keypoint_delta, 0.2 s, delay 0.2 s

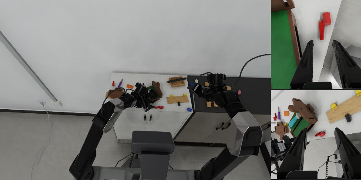R 316 708 480, -32 70 64, 75 60 -27, 44. L 115 872 475, 69 70 19, 25 1 -97, 30. Camera 927, 0 83 56, 100 0 0

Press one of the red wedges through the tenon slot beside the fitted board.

R500500500496497501503503499 L509506504502497501505498493
